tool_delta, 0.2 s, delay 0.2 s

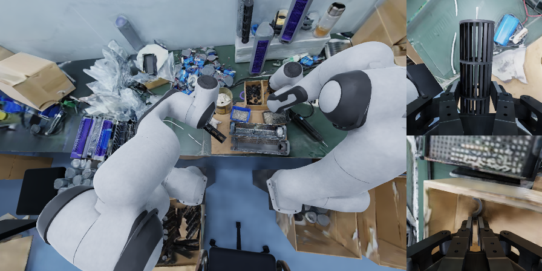R 255 906 495, -3 96 28, 11 28 -95, 6. L -127 757 251, -20 97 -11, 62 21 76, 39. Camera 939, -17 96 23, 98 17 0

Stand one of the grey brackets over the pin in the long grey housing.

R500503501499500500494 L434525495493494479461
